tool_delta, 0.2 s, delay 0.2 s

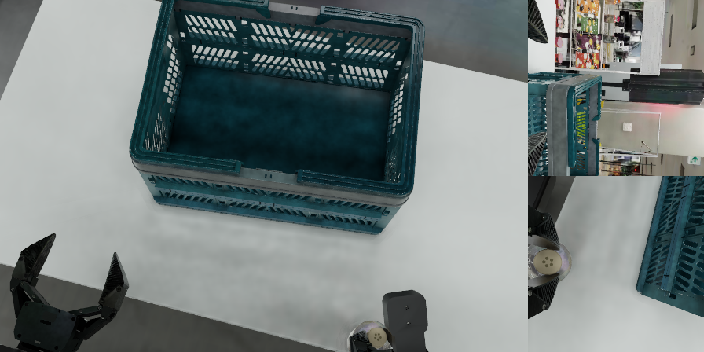R 174 998 92, -6 90 44, 99 0 13, 28. L -252 882 225, 29 -2 96, 95 -5 -29, 94. Camera 1153, 0 94 33, 100 0 0

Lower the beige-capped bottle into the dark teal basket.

R572501424500503500472
